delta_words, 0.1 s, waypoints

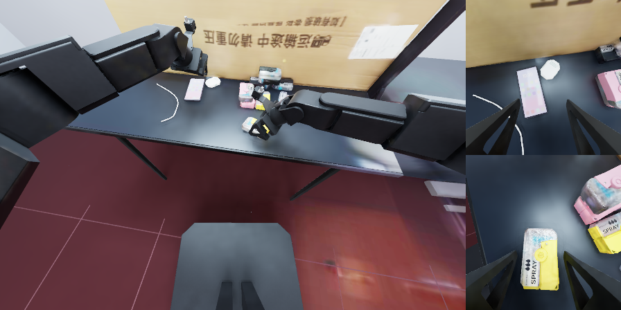R 90 399 353, -50 80 32, 55 0 84, 78. L -133 315 544, 18 79 58, 95 1 -30, 74. Base. Camera 426, 1 87 50, 100 -1 0

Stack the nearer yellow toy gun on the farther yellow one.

R down 2 away 1 tipaway 0 open 2 L left 1 down 1 near 1 tipnear 1 open 1 B500500500
